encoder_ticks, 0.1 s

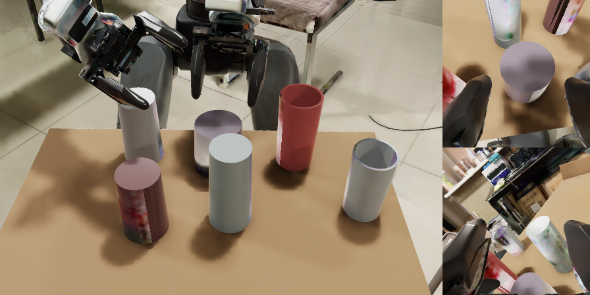R joints -12 -16 0 17 47 21 40, 359 -92 97, 74 67 -3, 52 -60 -60, 65. L joints -20 15 -46 -11 -55 44 56, 292 -16 25, 74 -20 -65, -26 -97 0, 65. Camera 806 -57 374, -75 5 -66, 8 100 -1
1914,1869,2044,2240,2581,2286,2504,65,1824,2217,1527,1918,1424,2549,2683,65

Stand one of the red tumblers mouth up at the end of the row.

1914,1869,2044,2240,2581,2286,2504,65,1826,2215,1522,1917,1424,2548,2683,65
